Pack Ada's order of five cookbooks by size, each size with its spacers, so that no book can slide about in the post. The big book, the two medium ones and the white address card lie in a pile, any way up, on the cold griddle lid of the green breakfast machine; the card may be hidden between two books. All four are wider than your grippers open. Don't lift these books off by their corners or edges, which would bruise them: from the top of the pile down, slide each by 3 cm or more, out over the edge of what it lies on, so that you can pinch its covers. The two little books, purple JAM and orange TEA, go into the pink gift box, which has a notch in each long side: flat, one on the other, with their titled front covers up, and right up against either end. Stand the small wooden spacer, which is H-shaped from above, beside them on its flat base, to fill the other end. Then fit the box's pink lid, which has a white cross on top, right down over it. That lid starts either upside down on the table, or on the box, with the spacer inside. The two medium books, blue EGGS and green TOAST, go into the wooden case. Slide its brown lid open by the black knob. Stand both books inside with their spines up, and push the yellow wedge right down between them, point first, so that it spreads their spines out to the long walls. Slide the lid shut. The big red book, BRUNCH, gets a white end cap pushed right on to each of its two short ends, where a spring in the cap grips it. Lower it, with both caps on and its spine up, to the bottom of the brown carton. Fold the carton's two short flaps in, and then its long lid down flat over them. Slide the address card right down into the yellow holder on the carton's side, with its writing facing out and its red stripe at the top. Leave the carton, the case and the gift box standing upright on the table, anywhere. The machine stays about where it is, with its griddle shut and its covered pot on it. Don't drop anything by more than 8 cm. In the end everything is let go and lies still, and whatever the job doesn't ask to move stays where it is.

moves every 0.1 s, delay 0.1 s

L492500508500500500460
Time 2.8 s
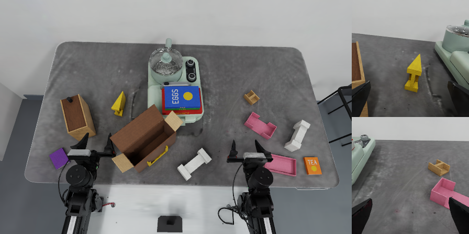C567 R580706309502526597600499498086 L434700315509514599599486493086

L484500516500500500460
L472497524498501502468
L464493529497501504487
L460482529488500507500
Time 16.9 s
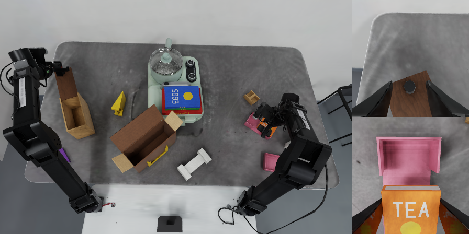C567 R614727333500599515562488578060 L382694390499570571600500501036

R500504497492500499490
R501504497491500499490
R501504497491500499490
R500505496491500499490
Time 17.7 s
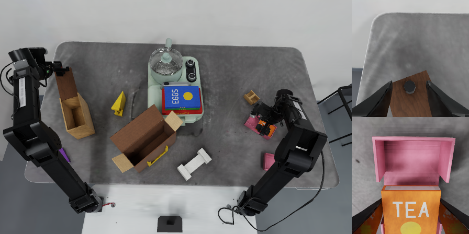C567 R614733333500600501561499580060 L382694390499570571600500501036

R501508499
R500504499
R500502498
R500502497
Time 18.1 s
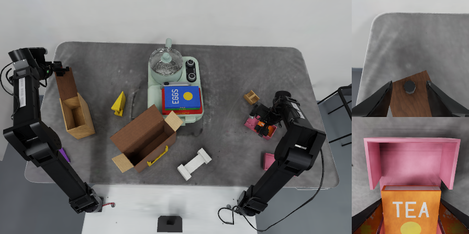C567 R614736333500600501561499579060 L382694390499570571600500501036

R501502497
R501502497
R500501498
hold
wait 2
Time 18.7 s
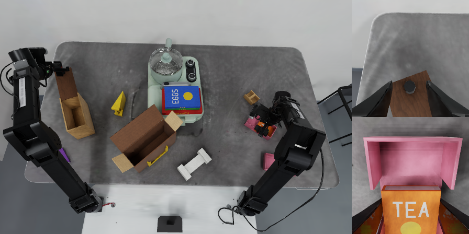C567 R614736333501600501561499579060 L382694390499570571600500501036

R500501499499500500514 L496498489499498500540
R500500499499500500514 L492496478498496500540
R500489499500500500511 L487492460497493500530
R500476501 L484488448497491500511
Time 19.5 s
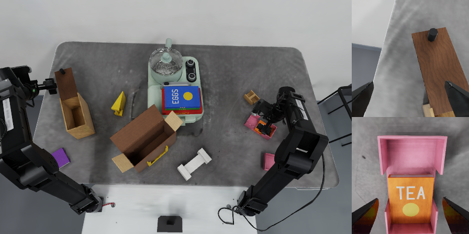C567 R614726332501600500561500579072 L375691361489575565599499517079

R500497500 L503502431495489499500
R501497501 L506505431495489499500
R501497502 L511510432495489499500
R501497502 L514513434495490499500
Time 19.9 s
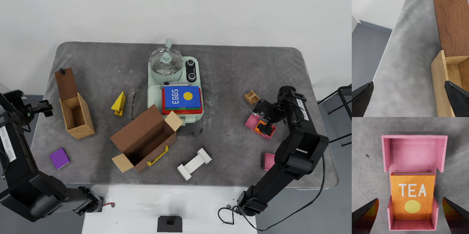C567 R614726332501600499561500579072 L375692334482579558595499531079

R501497501 L517519436495490499500
R500498501 L519524438495489499500
L521531442495489498500
L522536446495489498500
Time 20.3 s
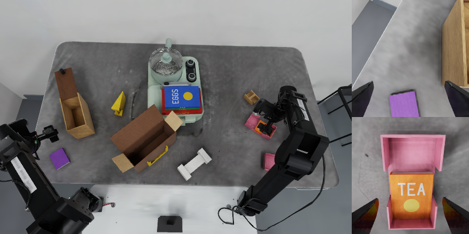C567 R614725332501600500561500579072 L381700309476583550590500544079

L519542455495490499500
L516545462496490499500
L505539480498493500500
L497531494499495501500
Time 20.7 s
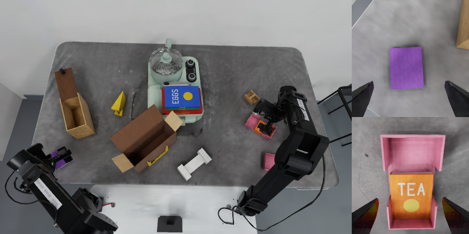C567 R614725332501600500561500579072 L389717292474587541584499555079

L493514501501497503500
L495502501501498503500
L497497501501499503500
L498498500
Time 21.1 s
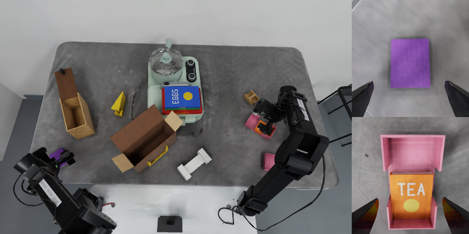C567 R614725332501600500561500579072 L388723292472587540582500557079

L498499500
hold
hold
hold
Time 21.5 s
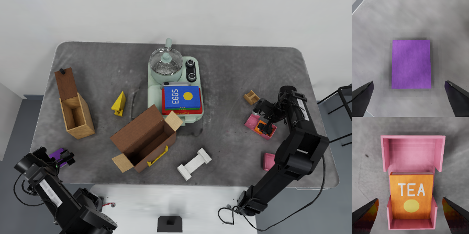C567 R614725332501600500561500579072 L387723292471587540582501558079

hold
hold
L498510505
L495520510
L491525512
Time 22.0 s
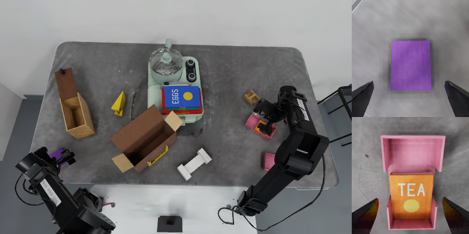C567 R614725332501600500561500579072 L387724292470587540582501558079

L488524514
L489518512
L491512509
L494505505
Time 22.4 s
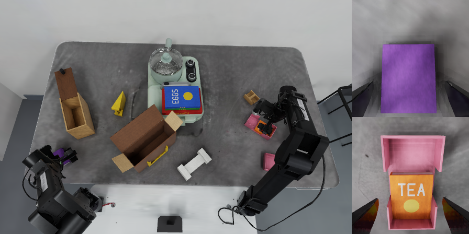C567 R614725332501600500561500579072 L385735297471587539582501558079

L497501502
hold
hold
hold
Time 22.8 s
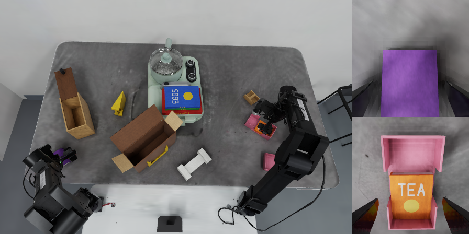C567 R614725332501600500561500579072 L384736298470587540582501558079

R491490500500500501509 L500500500500500500460
R481480499500500501509 L500500500500500500460
R460471495505500508505 L500500500500500500460
R447467490510502514500 L500500500500500500460
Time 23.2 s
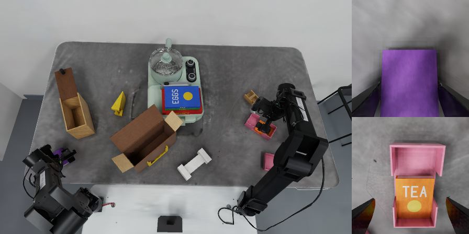C567 R609720333499600502560499580080 L384736298470587540582501558060

R437466485514502519500 L500500500500500500460
R434466482515501521500 L500500500500500500460
R434467480516499521500 L500488500
R435467478517498521500 L500475500
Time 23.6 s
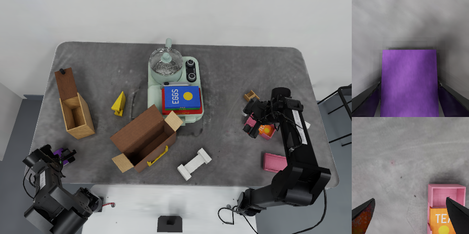C567 R585705327477595521561497579080 L384735298470587540582501558060

R436468474518497520500 L505457502501500498490
R437469472518495520500 L511447503500501495490
R439469469519493519500 L526443508501503490490
R440469467520493519500 L539444511502504485490
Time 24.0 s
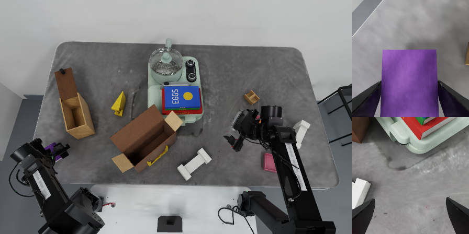C567 R559693316454579540556491582080 L384716300471586542582500557060

R442465468520493521500 L550448513503504480490
R444461470520494523500 L555451513502504478490
R449456472515495525500 L561456512501504475490
R455453475511497526500 L563458511500503473490
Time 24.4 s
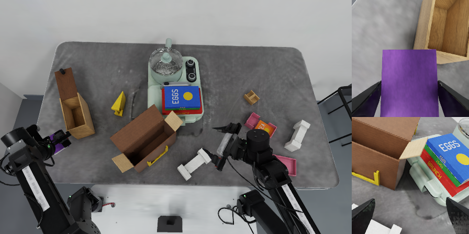C567 R535680302430552549548482586080 L401695306492588547584480551060

R468461481505499522500 L566462509497502471490
R478469486501499518500 L568464508495502470490
R490482495500501511500 L571468506491501469490
R497492502500503505500 L572469504488500469490
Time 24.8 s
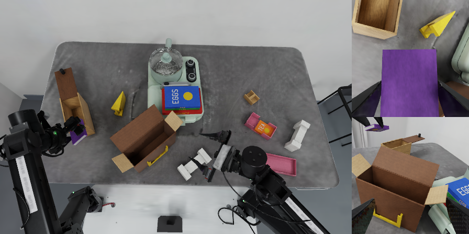C567 R522668294417530547545488588080 L426679310525586544575454548060

R501497505501504502500 L572474502483500469490
R501498505501503501500 L572478501480500470490
R501497504 L573483499476500472490
R501497504 L573486498474500475490
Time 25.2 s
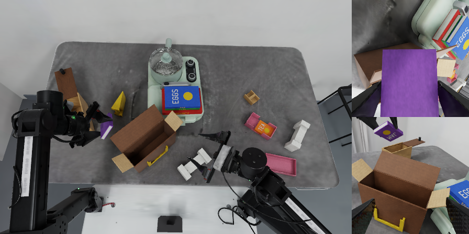C567 R522667294417529547546489588080 L453670312557579524557442558060

R501498503 L573493496471501478490
R501499502 L573497495470501481490
L572503491469502485490
L572507489469502488490
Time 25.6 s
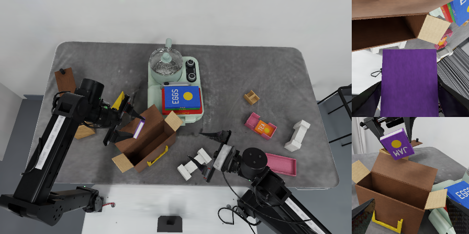C567 R522666294417528549548489587080 L482669309575566494546455576060

L567512487471503491490
L562516485473503494490
L547515487479503496490
L535512489484502498490
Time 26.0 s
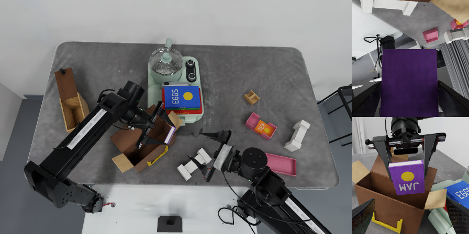C567 R522666295417527549548489587080 L506675303579553469547479586060

L517506495491501499490
L506501497495500499490
hold
L500499498
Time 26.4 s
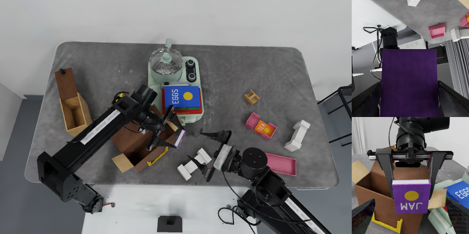C567 R522666295417527549548489587080 L513677301579550464548487587060

L500499498
L500499498
hold
hold
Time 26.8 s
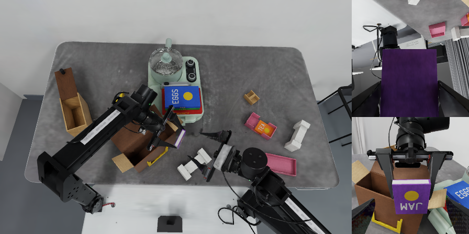C567 R522666295417527549548489587080 L513677301579549463548487587060

hold
hold
R492504505501499501500
R484508510502498502500
R478509513502498502500
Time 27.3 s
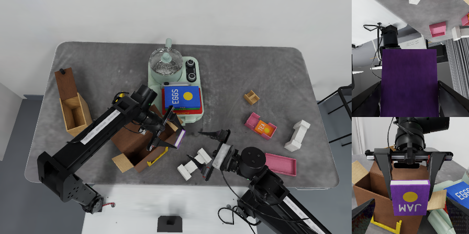C567 R521668296417527549548488587080 L513677301579549463548488587060

R476506512503498502500
R481502510503500502500
R486501508
R493499505
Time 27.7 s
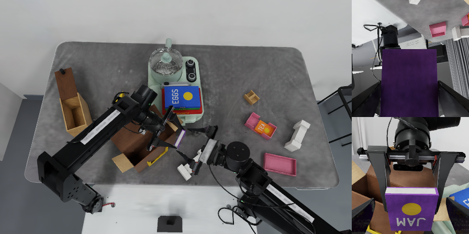C567 R513672301416526548546487588080 L513677301579549463548488587060

R497498502
hold
hold
hold
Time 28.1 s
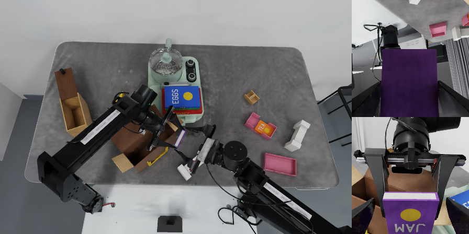C567 R512672301416525549547487587080 L513677301579549463548488587060

R499499500500500500460
R500499500500500500460
R500499500500500500460
R500499500500499500460
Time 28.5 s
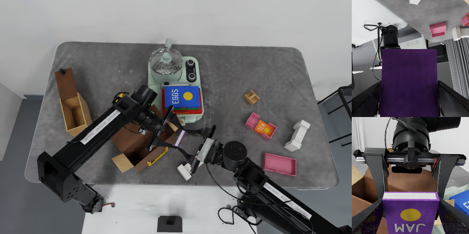C567 R512672301416525549547487587060 L513677301579549463548488587060

R500499500500500500460
R500499500500500500460
hold
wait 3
L499500500500500500518
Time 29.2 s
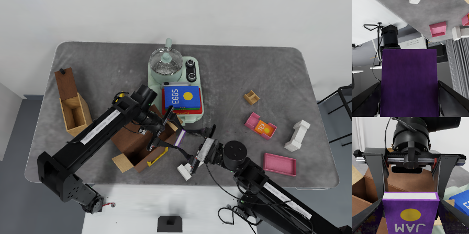C567 R512672301416525548547487587060 L513677301579549463548488587060

L499499500500500500518
L492494503500500500515
L484490507
R507508506500502497490 L479487508
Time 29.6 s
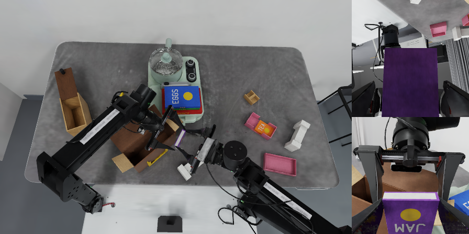C567 R512672301416525549547487587060 L511676302579549463548488587076

R515515512499504494490 L479488507
R527528519498506488490 L488493502
R536539521496507483490 L495498499
R545546522493507480490
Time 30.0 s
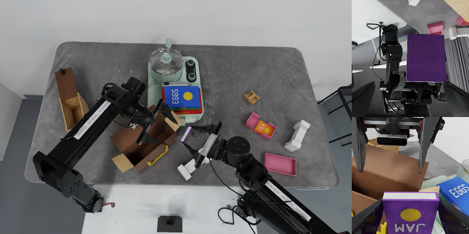C567 R520677307423533554552484584060 L505672305579549463547488587076

R550548521491507478490
R553542522488506478490
R555535523487506479490
R557531524486506480490
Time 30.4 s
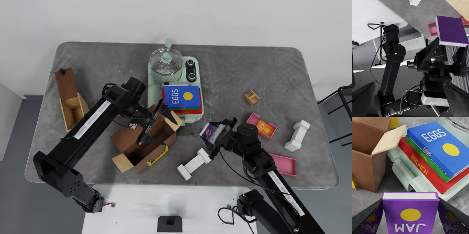C567 R541693317443559556558481579060 L505672305579549463548488587076

R558528524485506480490
R560525524484506480490
R562524523483507479490
R564525519482507478490
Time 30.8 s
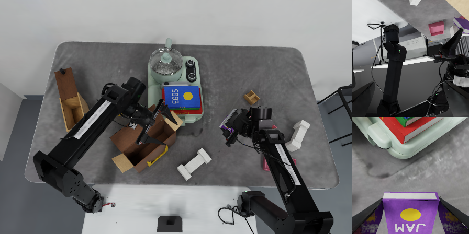C567 R564702327466581547563482576060 L505672305579549463548488587076

R565525516481506478490
R566525512480505478490
R566526509479504478490
R562525504479503478490
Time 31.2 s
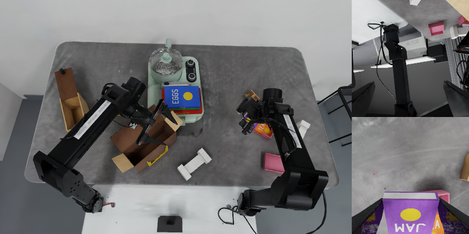C567 R590710335495596528565482574060 L505672305579549463548488587076

R559525500479502479490
R542524497484501485490
R527523495488500490490
R511515495493500496490
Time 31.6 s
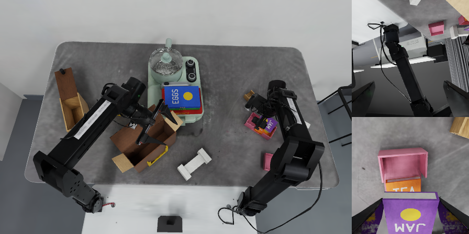C567 R610718337518598507563483576060 L505672305579549463548488587076

R504507495496500499490
R501503496
R500503496
R500504496
